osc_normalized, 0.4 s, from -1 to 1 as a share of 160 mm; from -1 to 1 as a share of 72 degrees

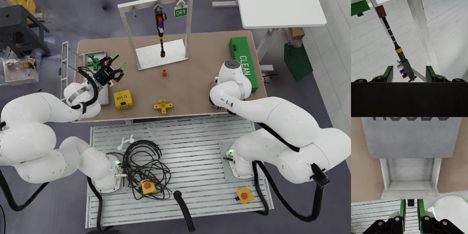R 252 -279 45, -17 2 -99, -16 -99 1, 22. L 487 236 238, 57 -80 21, 72 60 35, 59. Camera -182 3 1127, 34 -2 -94, -9 -100 -1

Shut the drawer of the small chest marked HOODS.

[0.199, -0.029, -0.010, 0.000, 0.000, 0.000, 0.50, 0.000, 0.000, 0.000, 0.000, 0.000, 0.000, -0.35]
